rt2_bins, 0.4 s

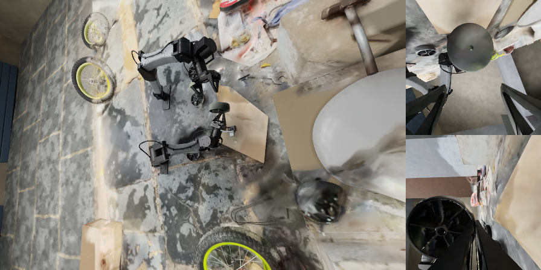R 503 35 123, 33 94 2, -1 2 -100, 8. L 474 104 252, 17 -91 -37, 93 3 37, 97. Camera 734 -173 842, -44 11 -89, 90 1 -44

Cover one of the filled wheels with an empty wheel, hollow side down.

0 128 128 128 128 128 128 255 128 128 129 127 128 128 0
